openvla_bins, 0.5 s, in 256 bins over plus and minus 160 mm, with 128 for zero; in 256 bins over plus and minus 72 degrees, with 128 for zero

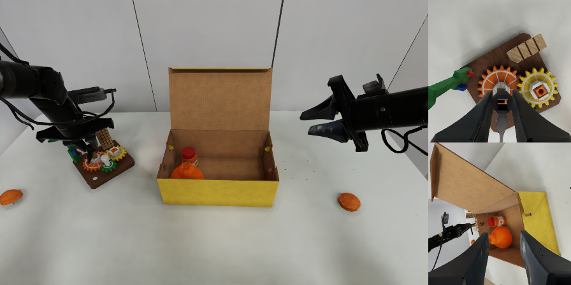R 200 -43 470, -66 7 75, 55 72 42, 35. L -328 6 603, -4 52 85, 96 -21 18, 21. Camera 491, -2 -73 -68

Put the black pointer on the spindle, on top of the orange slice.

128 128 128 128 128 128 88 127 135 135 128 128 128 0
